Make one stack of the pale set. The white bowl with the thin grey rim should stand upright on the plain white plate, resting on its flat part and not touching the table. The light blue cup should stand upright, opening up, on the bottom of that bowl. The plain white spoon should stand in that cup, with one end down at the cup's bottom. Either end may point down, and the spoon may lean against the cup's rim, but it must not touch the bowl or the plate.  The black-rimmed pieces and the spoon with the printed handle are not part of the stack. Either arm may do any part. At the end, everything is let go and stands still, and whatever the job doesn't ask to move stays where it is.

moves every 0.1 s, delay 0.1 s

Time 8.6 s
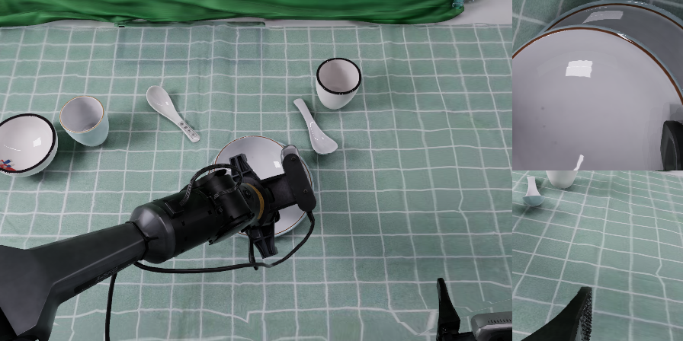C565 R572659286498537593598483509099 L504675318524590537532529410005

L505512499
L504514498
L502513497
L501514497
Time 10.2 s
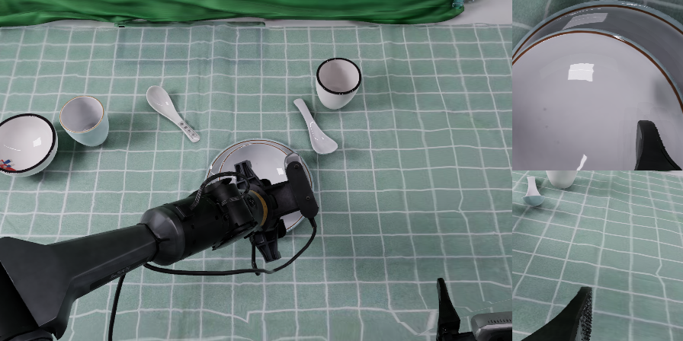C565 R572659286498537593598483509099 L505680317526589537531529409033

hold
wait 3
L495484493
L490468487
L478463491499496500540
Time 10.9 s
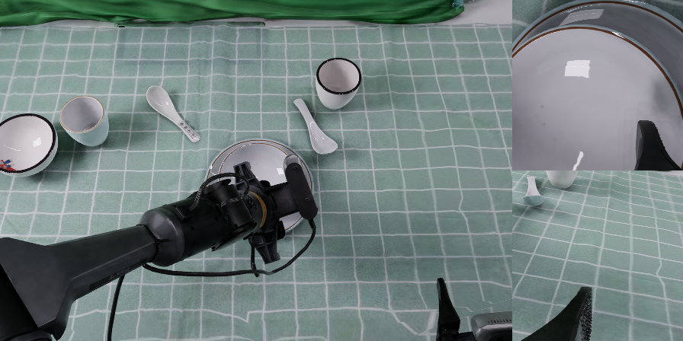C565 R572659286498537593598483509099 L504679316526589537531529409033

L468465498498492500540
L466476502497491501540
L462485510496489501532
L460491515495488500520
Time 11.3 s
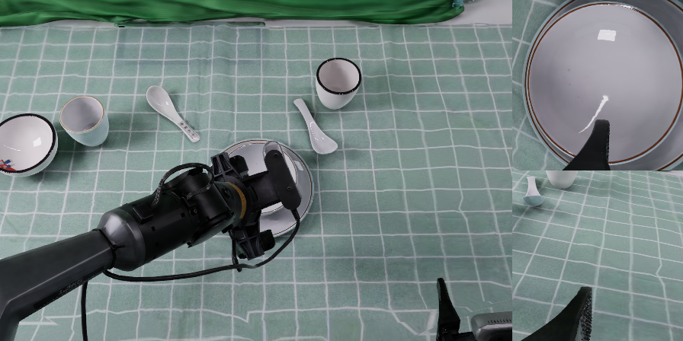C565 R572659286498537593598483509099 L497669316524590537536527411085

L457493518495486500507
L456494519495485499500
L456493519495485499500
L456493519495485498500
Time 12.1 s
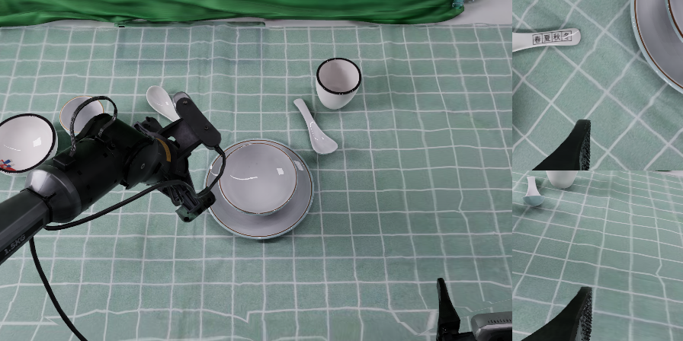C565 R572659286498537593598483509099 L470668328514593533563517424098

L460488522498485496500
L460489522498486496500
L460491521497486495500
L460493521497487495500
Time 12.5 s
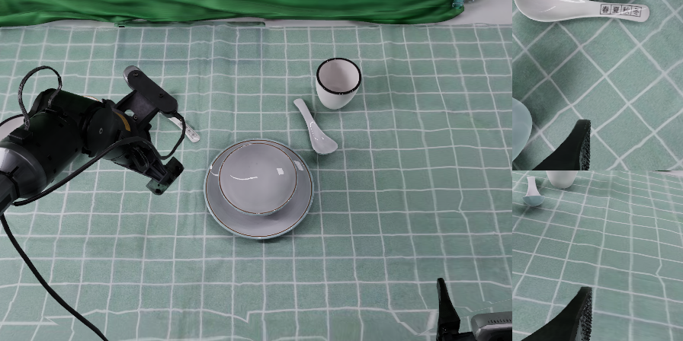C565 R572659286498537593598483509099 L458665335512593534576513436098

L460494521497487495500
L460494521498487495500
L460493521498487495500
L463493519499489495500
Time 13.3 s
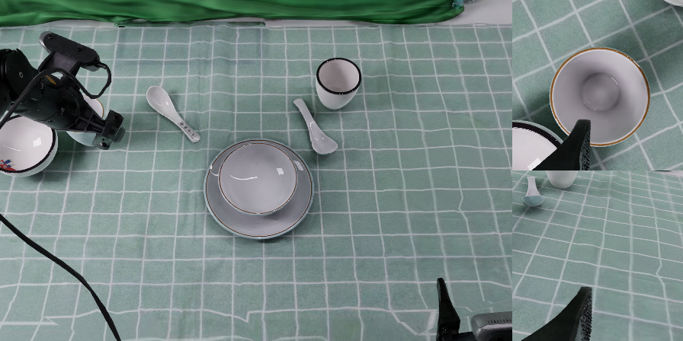C565 R572659286498537593598483509099 L436663348512593533590504456098

L483495509500496497500
L486495507500496497500
L489496506500497498500
L491496505500497498500
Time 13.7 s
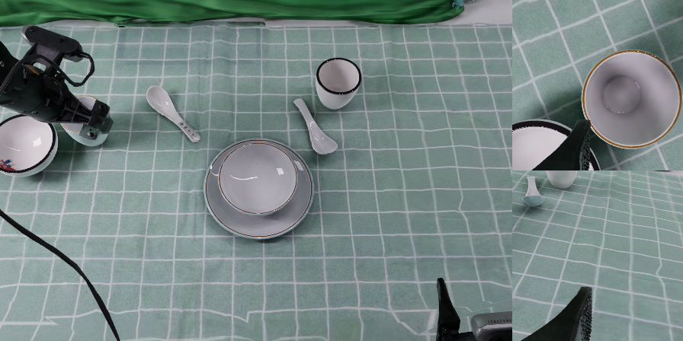C565 R572659286498537593598483509099 L431663350513593534592502460098

L491496505
L491496505500498498500
L491495504
L493496503
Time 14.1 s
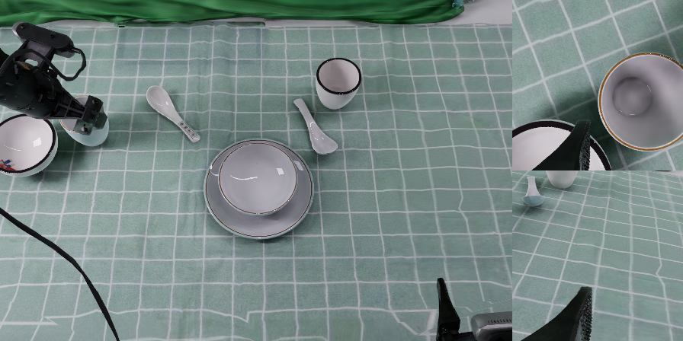C565 R572659286498537593598483509099 L428663352514593535593501462098

L496496502
L498496501
L499496500
L499496500
L499496501
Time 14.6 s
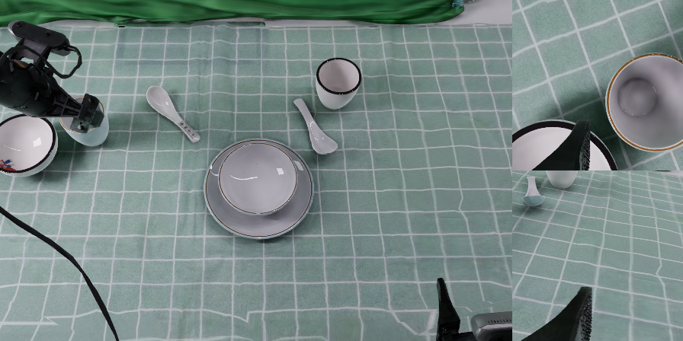C565 R572659286498537593598483509099 L427662352514593535593500463098

L499497501
L499498500
hold
hold
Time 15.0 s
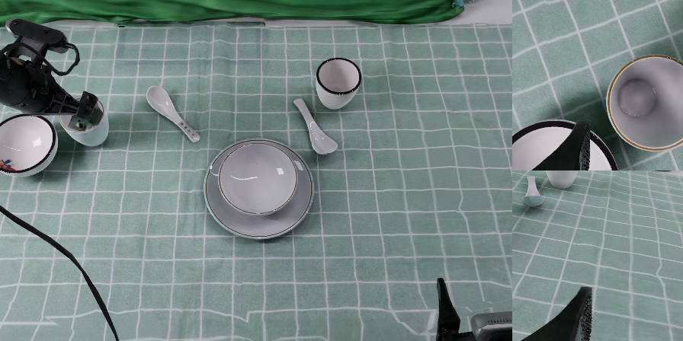C565 R572659286498537593598483509099 L427662353514593535593500463098

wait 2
L501512504
L502525508
L503535513
L505540514
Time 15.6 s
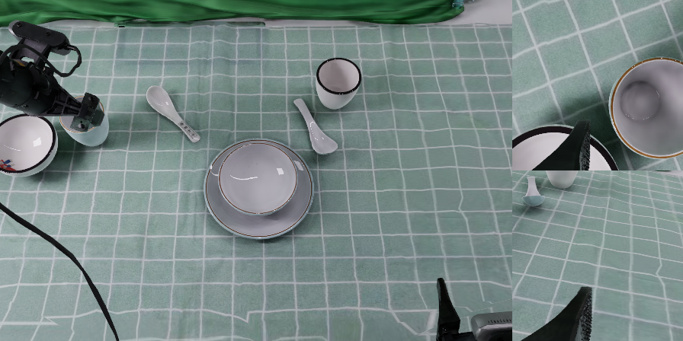C565 R572659286498537593598483509099 L427665354514593535593499463098

L505534512
L506527510
L506518507
L505513504
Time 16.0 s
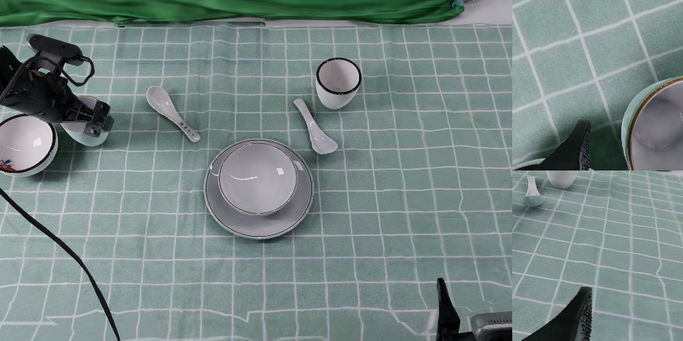C565 R572659286498537593598483509099 L428675358514593534593499464098

L504508502
L503506501
L503505500500500500460
L503504499500500500460
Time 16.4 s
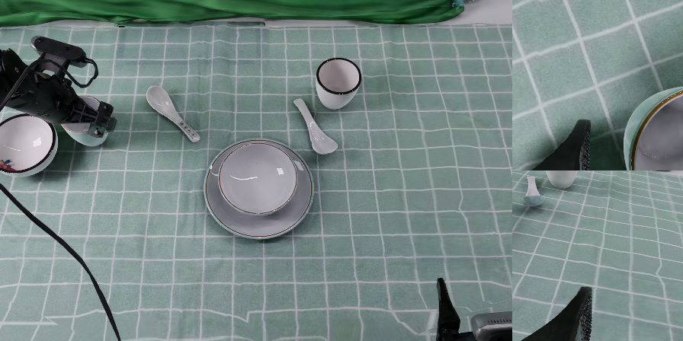C565 R572659286498537593598483509099 L428677359514593535593499464091

L503503499500500500460
L503503499500500500460
L503503499500500500460
L502503499500500500460
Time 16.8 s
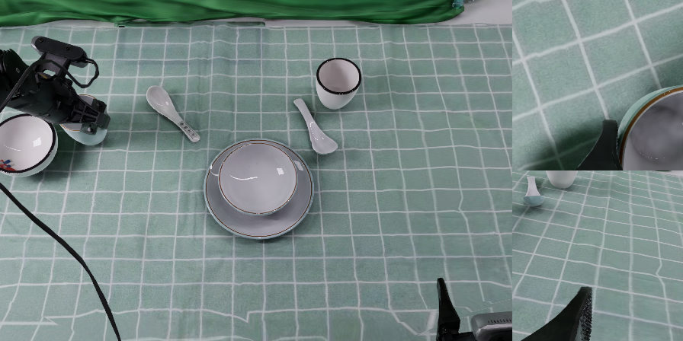C565 R572659286498537593598483509099 L428677359514593535593499464071

L502486498
L501469498
L501454498
L500439501
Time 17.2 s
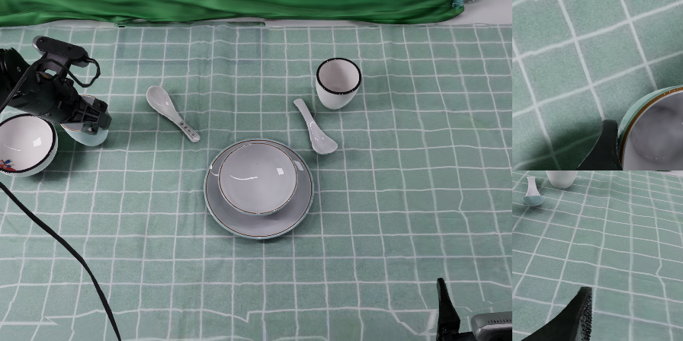C565 R572659286498537593598483509099 L429676358515593533593498464071

L498450504503500501490
L498467503503500501490
L497482501
L497486501
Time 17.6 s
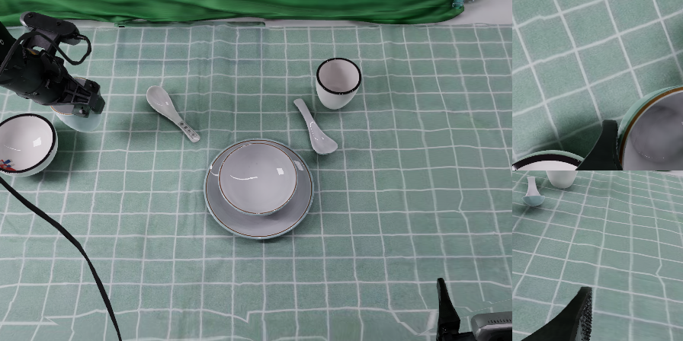C565 R572659286498537593598483509099 L429665358515593532593498463071

L497486502
L497486503
L498487503
L498491502
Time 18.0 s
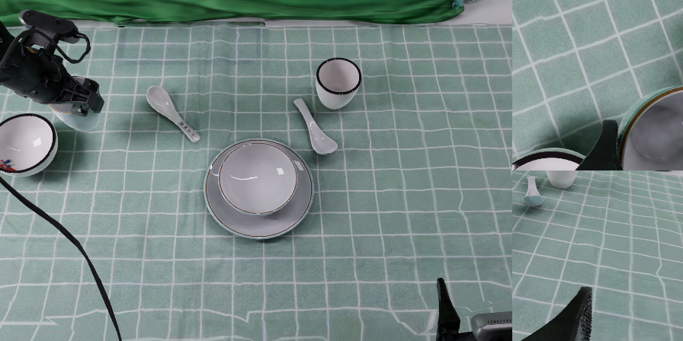C565 R572659286498537593598483509099 L429663358515593533593498463071

L498495501
hold
hold
hold
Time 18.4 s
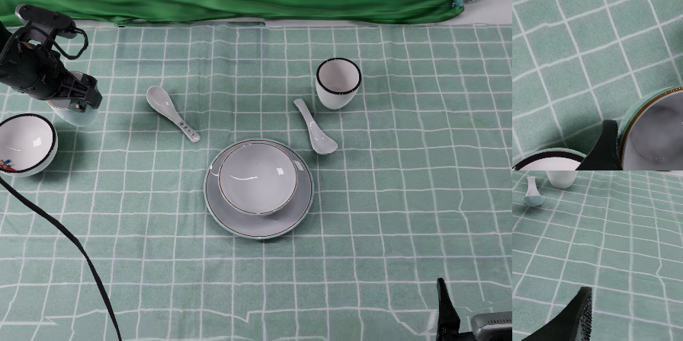C565 R572659286498537593598483509099 L429662359515593534593499463071

L514500495500503500490
L529500490500507500490
L539501486500509500490
L544502484499511500490
L544503484500511500490
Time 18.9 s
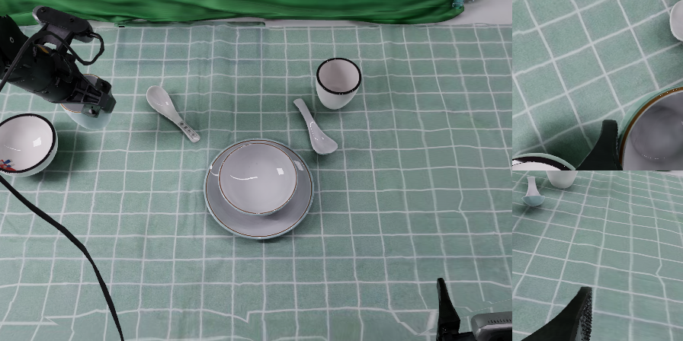C565 R572659286498537593598483509099 L437660356517593533590499457071

L542503485500511500490
L542503485500511500490
L543503485500512500490
L542503485500512500490
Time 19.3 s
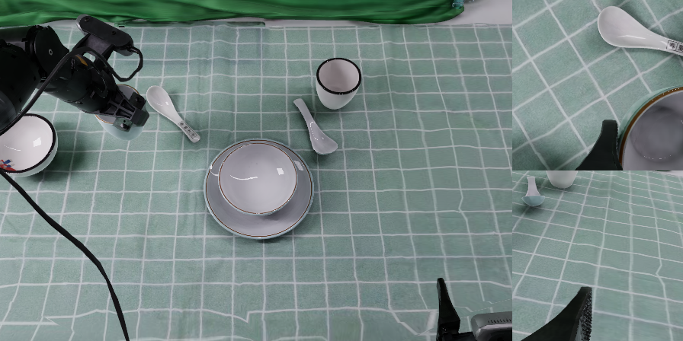C565 R572659286498537593598483509099 L451660351521593530584499446071

L542503485501512500490
L543503484501512500490
L542503484500512500490
L543503484500512500490
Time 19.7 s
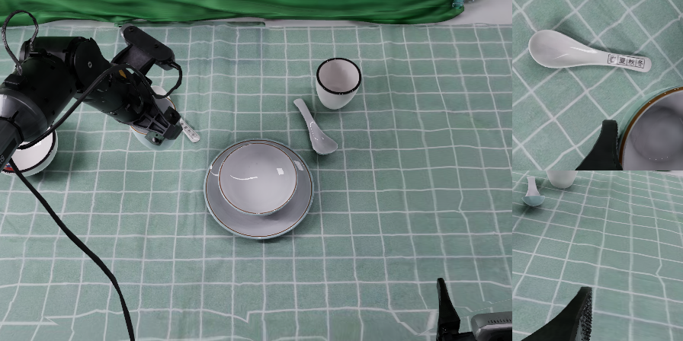C565 R572659286498537593598483509099 L464660346525593528576499435071

L543503484500512501490
L542503485500512501490
L542503486500512500490
L542505486499511500490
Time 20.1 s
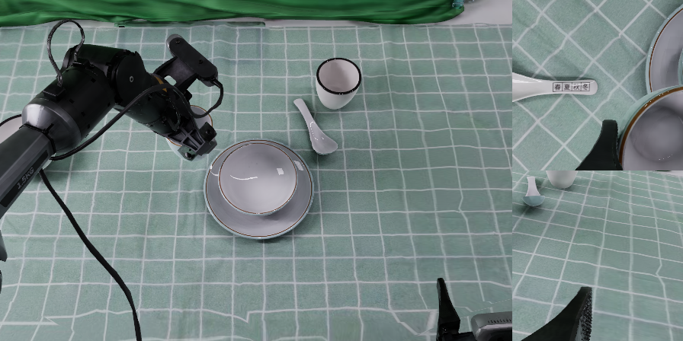C565 R572659286498537593598483509099 L478659341528592525566500425071

L542506485499511501490
L543508484499511501490
L543509484499511501490
L542510484499511501490
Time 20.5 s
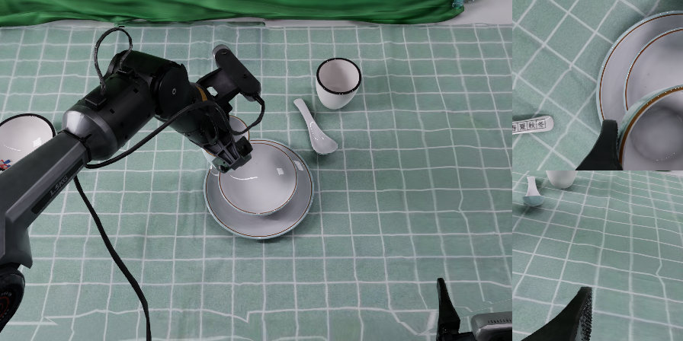C565 R572659286498537593598483509099 L491659336531592522557501418071

L530519488498508501490
L518526493498505501490
L510529497
L507528498
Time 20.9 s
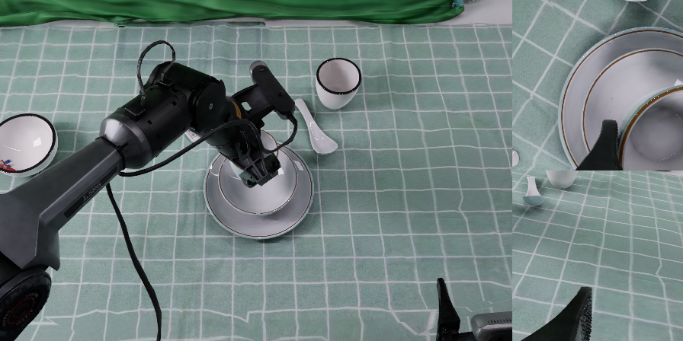C565 R572659286498537593598483509099 L500663333532593519550500413071

L506524497
L505521497
L504519497
L503519497
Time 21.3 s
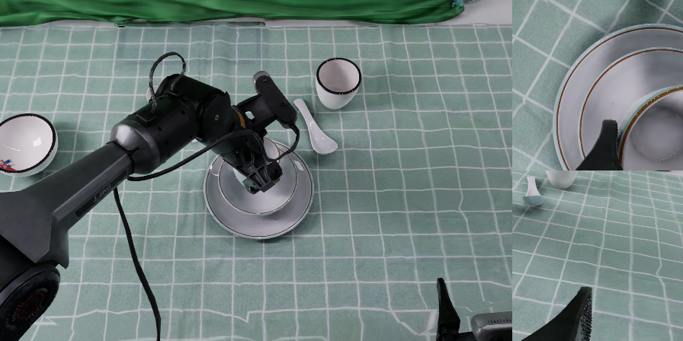C565 R572659286498537593598483509099 L501667333532593519550501413071

L503519497
L503517497
L503516497
L503515497
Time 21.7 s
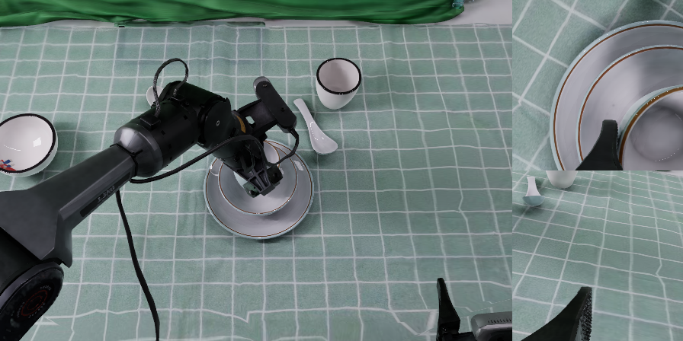C565 R572659286498537593598483509099 L501670333532593519550501413071

L502514497
L502513496
L502512496499501500529
L502511497499501500529
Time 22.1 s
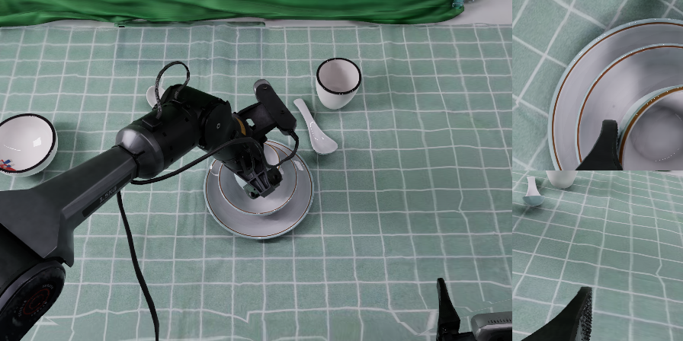C565 R572659286498537593598483509099 L501672333532593519550501413072

L502510497499501500524
L502510496498501500505
L501510495
L501510496
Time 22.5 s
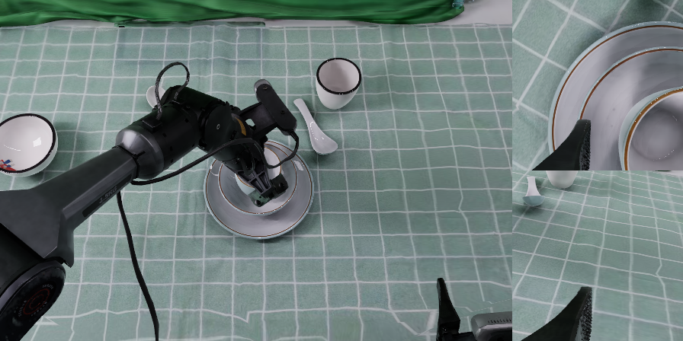C565 R572659286498537593598483509099 L501672333533592520549501413098

L500508497
L500505498
hold
hold
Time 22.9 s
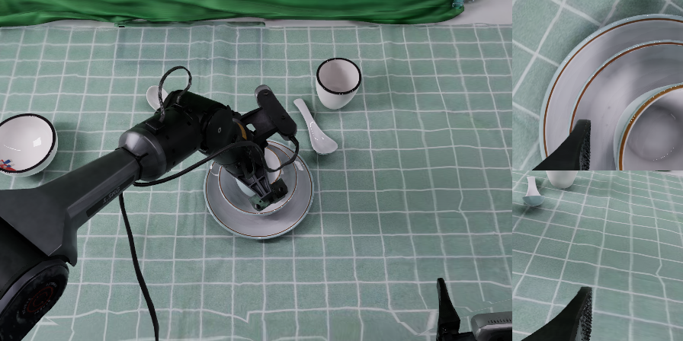C565 R572659286498537593598483509099 L501674332533593518549500413098

hold
hold
R498501502493499500460 L495486497
R496502505487498500460 L490473494
R496500506486498500465 L487467493
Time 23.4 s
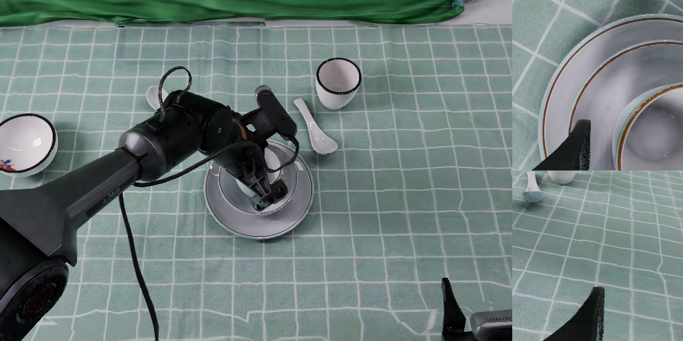C565 R572660287497541591598483510076 L501673331533593518549499413098

R493498509485497500485 L480462491500498500500
R492499511483496500495 L475461491501497500500
R492500511484496499500 L474465492501496501500
R490501513485496500500 L467477489501492501500
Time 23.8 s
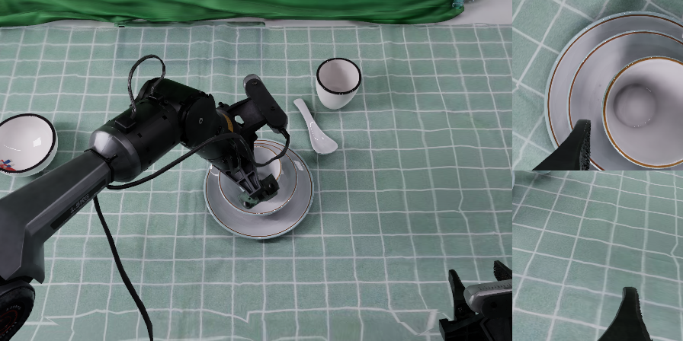C565 R570660289495557582598486516051 L497662328534592518549499413098

R488503515485496500500 L459488486501488500500
R486503516484495500500 L453493485501485500500
R490501512489496500500 L466494492502488499500
R488502516489496499500 L467493494504488499500
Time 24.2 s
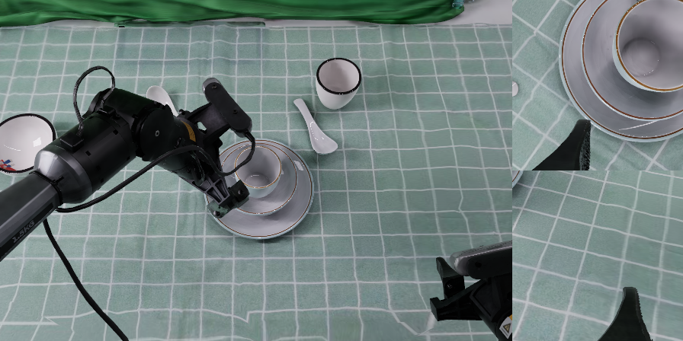C565 R567661294492570571597489522051 L486658323531592521558499419098

R483504521487496499500 L464494492505486498500
R480504527484495499500 L458494489505484498500
R478504531485496499500 L458494490506483497500
R476505533486495499500 L460494491506484497500
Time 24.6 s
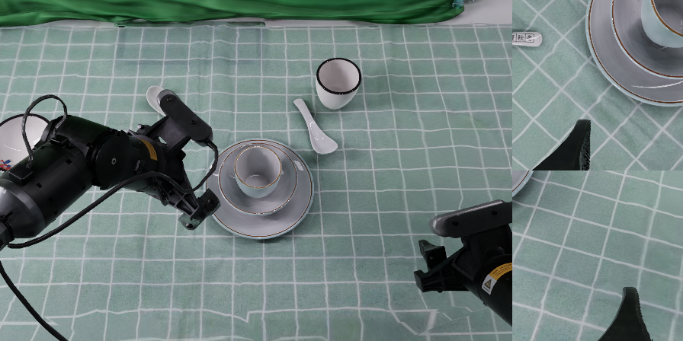C565 R562662301489579560596493528051 L475658319530591529569500428098

R474506535487495500500 L462494492507485497500
R480505526491497500500 L471495495506488498500
R479505526492498500500 L472495495506488498500
R477505528493498500500 L470495494507487497500
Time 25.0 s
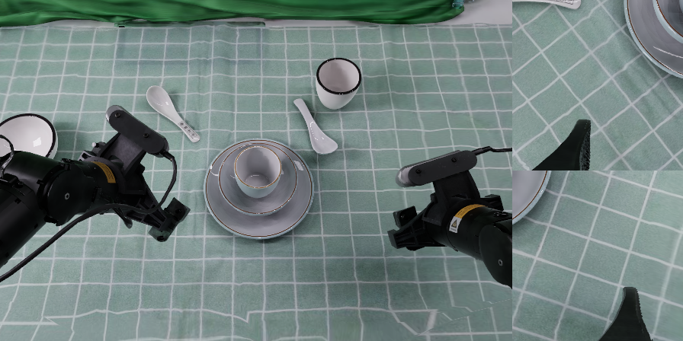C565 R555664312487587548594496533051 L464657315527589538579502439098

R474505533492498501500 L467495493507486497500
R480504526494498501500 L474495495506489498500
R480505526495498501500 L475495495506489498500
R478506528495499501500 L473495494507488498500
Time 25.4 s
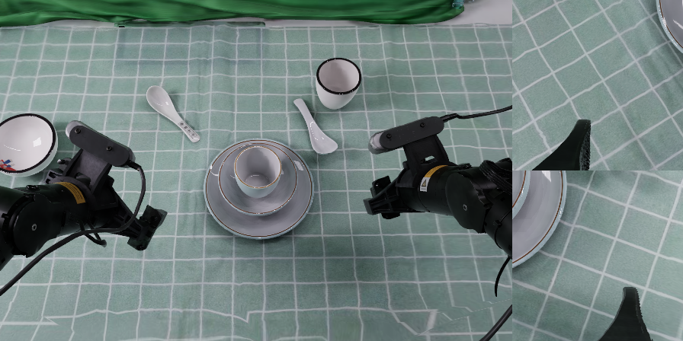C565 R548666322486590542594499535051 L456657313525586545586502449098

R474506533495498501500 L469495493508486497500
R479504526496499501500 L475495495507489498500
R479504526497499502500 L476495496507489498500
R477505528497500502500 L475495495507488498500
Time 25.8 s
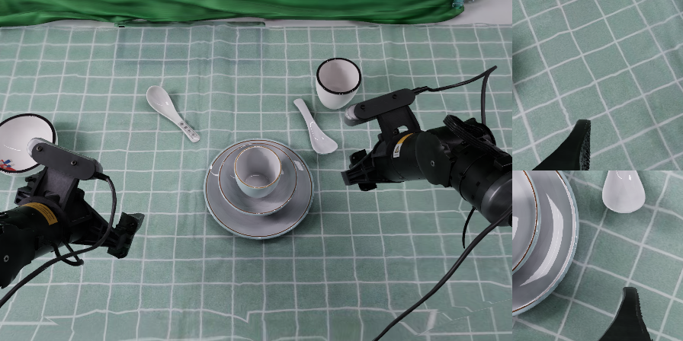C565 R542667332484591538593501537051 L448657310521582553592502460098

R473506533497500502500 L472496494508486497500
R478505525497500502500 L478496495507489498500
R479504525498500502500 L478496496507489498500
R479504525498500503500 L478495496508489499500
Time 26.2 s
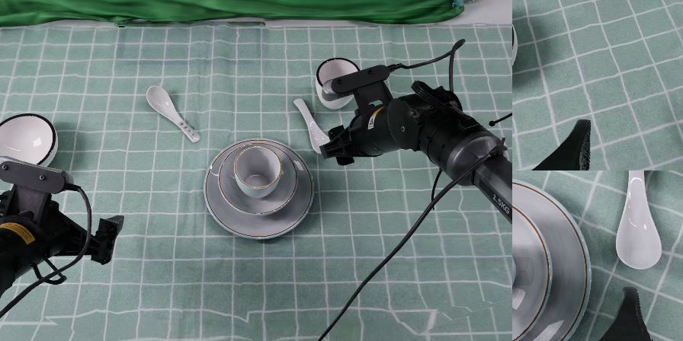C565 R535669342483591536593503537051 L441657308516578561596502472098

R478504526 L478495496507489499500
R480504522 L481495496507490499500
R484503516499500502500 L484495497505492499500
R490502508 L484496497506492499500
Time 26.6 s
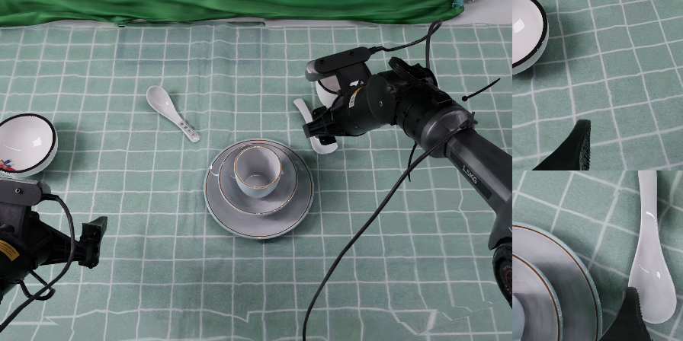C565 R529671351481591536593505537051 L436656306511574567598501482098

R495501502 L485496497506492499500
R497500500 L486496498506492499500
R497500499 L487495498505493499500
R497500499 L488495498504493500500
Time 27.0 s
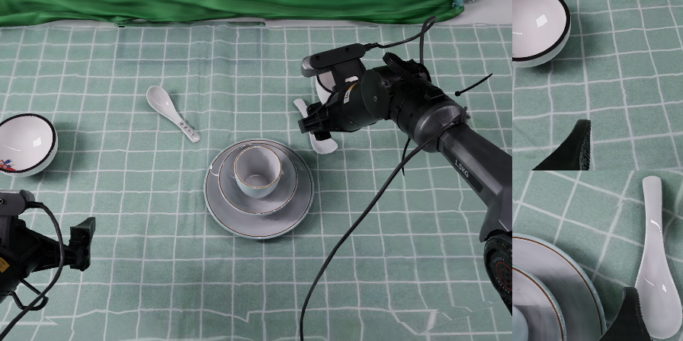C565 R528671352480591536593506536051 L432656305507571570599500490098

R497500499 L488496498504494500500
R498500499 L488496498504494500500
L490496499504495500500
L493496500503497500500
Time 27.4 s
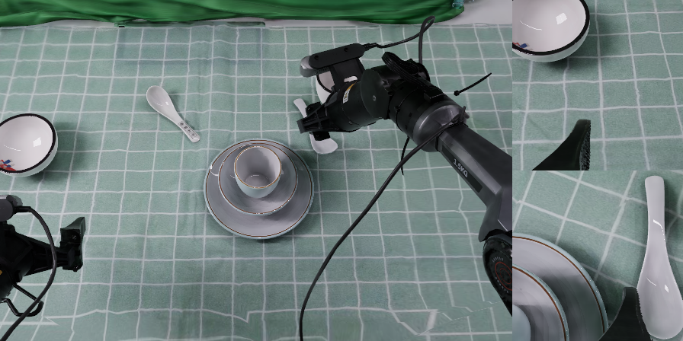C565 R528671352480591535593507537051 L429656304503569573600500496098

L496496500503498500500
L497496501
L498496501
L497496501
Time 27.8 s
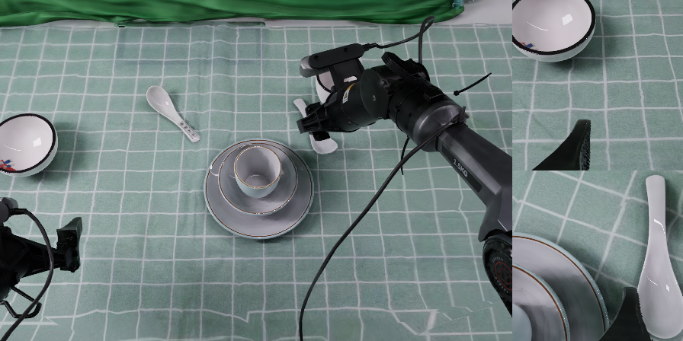C565 R528671352480591535593507537051 L428656304502568573600500497098

L498497501
L498498500
hold
hold
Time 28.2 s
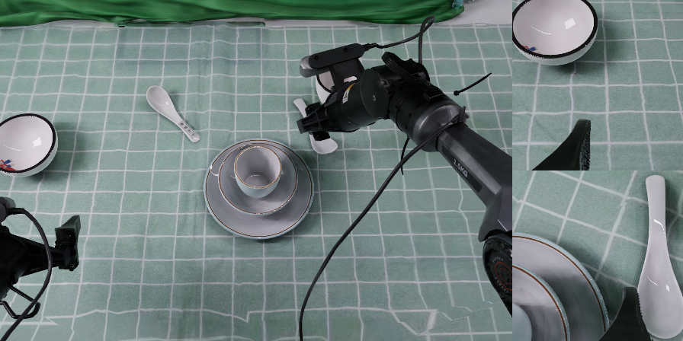C565 R528671352480591535593507537051 L427655304501567575600500498098

hold
hold
hold
R501513498
R502526495
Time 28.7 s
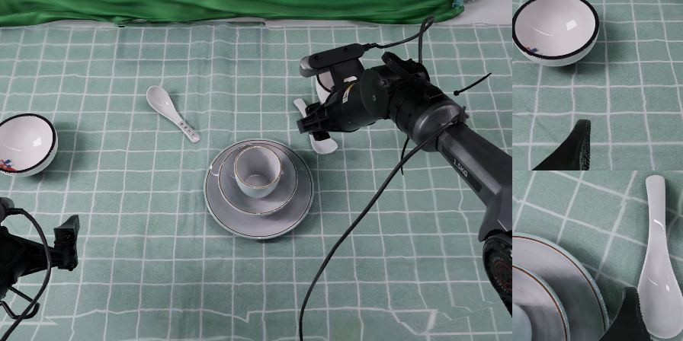C565 R528672352479591535593507537051 L427655304501566575600501498098

R503537493
R503543492
R501536496
R499528500
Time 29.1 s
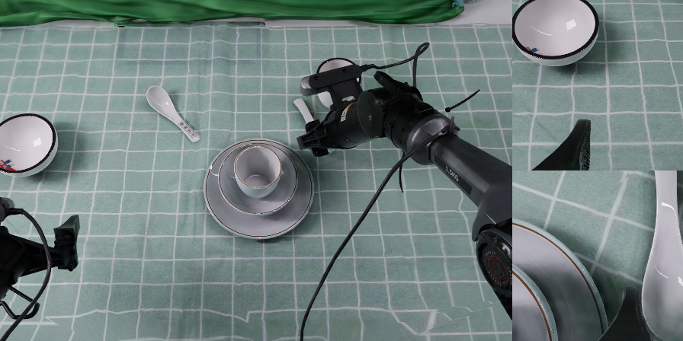C565 R528682350480592534593507535051 L427655304501566575600500498098

R499518502
R499512502
R500508501
R501506500
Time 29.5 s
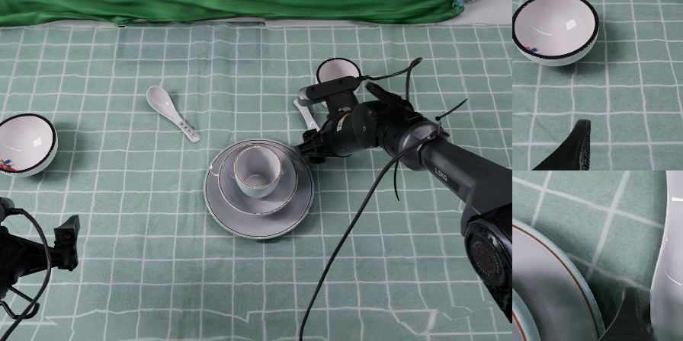C565 R528688350479591535593508536051 L427655304501566575600500498098

R501504499501499499460
R501503499501499499460
R501503499500499499463
R501503499500500499463
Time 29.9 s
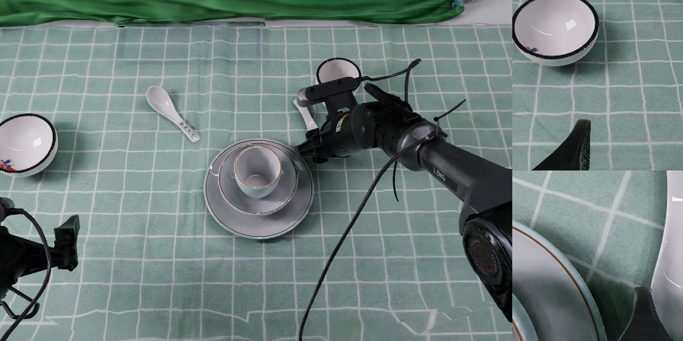C565 R528688350479591535593507536038 L427655304501566575600500498098

R501503499500500499463
R501491499
R501480499
R502470498
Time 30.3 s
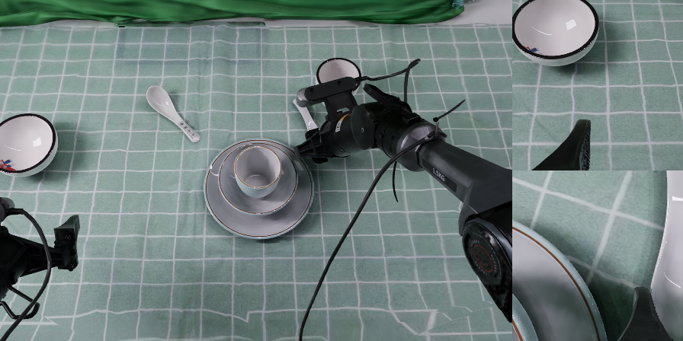C565 R528688350480591535593507536038 L427655304501566575600500498098

R501461500
R499465503
R499475504
R500485503
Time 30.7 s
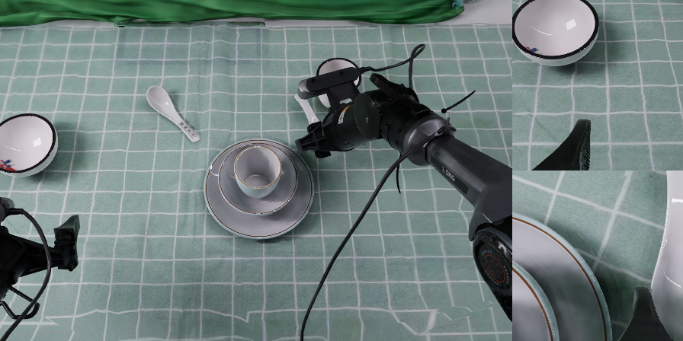C565 R528681349480592533593507536038 L427655304501566575600500498098

R500488503
R500488503
R500489503
R500493502
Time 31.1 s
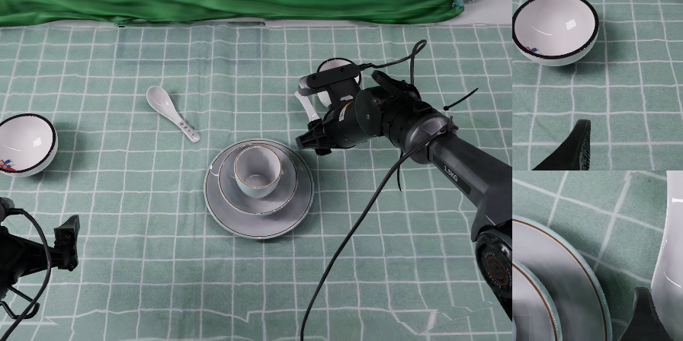C565 R528679350480592534593507536038 L427655304501566575600500498098

R500497501
hold
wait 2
R495493496497506505490
R490487491494512510490
